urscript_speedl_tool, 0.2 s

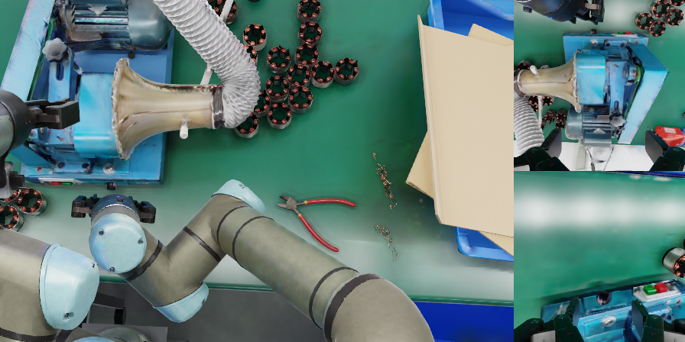R -265 1151 238, -25 89 38, -96 -28 3, 59. L -307 837 309, 2 88 48, -100 1 2, 87. Camera 1256, 0 97 25, 100 0 0

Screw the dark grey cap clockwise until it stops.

halt
